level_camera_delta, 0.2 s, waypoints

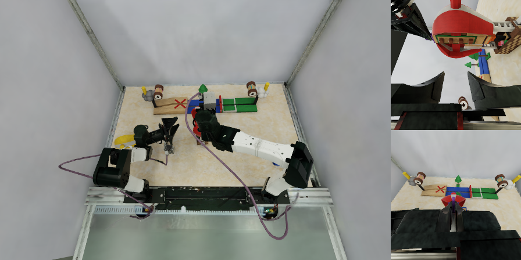R 12 674 491, -7 18 98, 100 3 7, 5. L -124 776 481, 93 0 36, 0 100 0, 62. Camera 972, -3 87 49, 100 4 0

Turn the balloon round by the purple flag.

R508500506501508496539 L500500500500500500501
